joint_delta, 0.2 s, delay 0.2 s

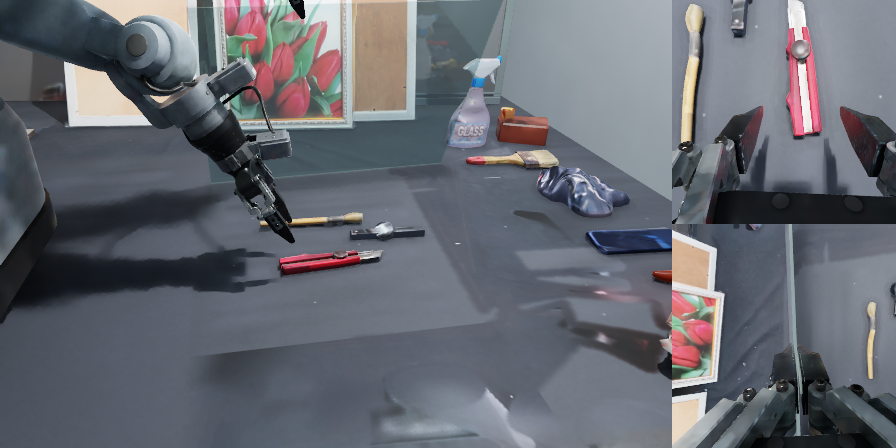R joints -5 89 -50 90 126 -4 69, 443 260 348, 35 43 -83, 6 -90 -44, 3. L joints 74 -84 -7 -92 -27 42 -30, 396 90 70, 51 -2 -86, -3 -100 1, 61. Camera 352 -604 460, 14 86 -49, 99 -16 0

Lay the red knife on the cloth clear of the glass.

R524496475500525520485497 L467500523527450490455501
